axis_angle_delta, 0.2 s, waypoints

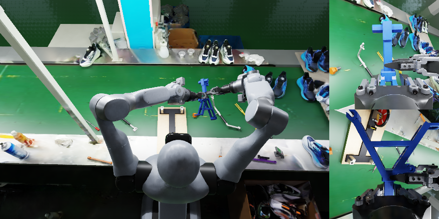R 509 -188 422, 23 72 -65, -38 68 62, 22. L 482 -182 420, 37 -69 -62, -23 -72 66, 46. Camera -192 33 1330, 54 2 -84, 3 -100 -1

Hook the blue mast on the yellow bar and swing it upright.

right position: 0.0 0.0 0.1; rotation: 0.34 -0.94 -0.01 0.1; gripper: 0.0
left position: -1.6 3.1 2.5; rotation: 0.97 0.09 0.21 0.3; gripper: 4.7
